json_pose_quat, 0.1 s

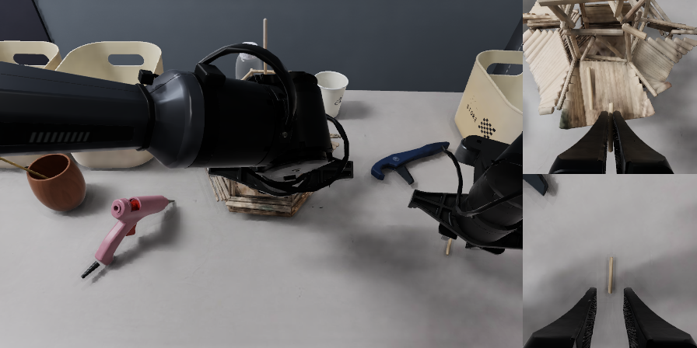R 276 -285 52, 34 -17 -93, -45 -89 0, 25. L 312 -22 125, 58 1 -82, 0 -100 -2, 3. Camera -18 -2 463, 71 0 -71, 2 -100 1
{"right": {"position": [0.276, -0.285, 0.052], "rotation": [0.046, 0.954, -0.229, 0.187], "gripper": 0.025}, "left": {"position": [0.312, -0.022, 0.125], "rotation": [0.008, -0.953, 0.004, -0.302], "gripper": 0.003}}

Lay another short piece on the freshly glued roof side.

{"right": {"rotation": [0.046, 0.954, -0.228, 0.187], "gripper": 0.026}, "left": {"position": [0.328, -0.019, 0.137], "rotation": [0.008, -0.949, -0.028, -0.315], "gripper": 0.000}}
